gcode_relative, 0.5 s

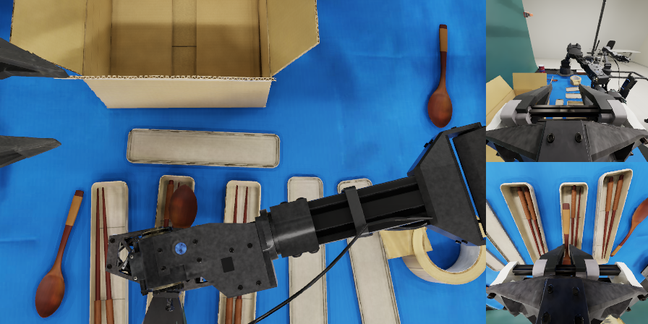R -131 87 55, 1 5 -100, 6 100 5, 6. L -3 180 298, -1 -100 -1, -100 1 3, 61. Camera -135 12 681, 21 -2 -98, 1 -100 2

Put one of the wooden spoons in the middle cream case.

T1 G91 G1 X-5.6 Y11.1 Z-7.8 A0.1 B0.0 C0.2 S0.0
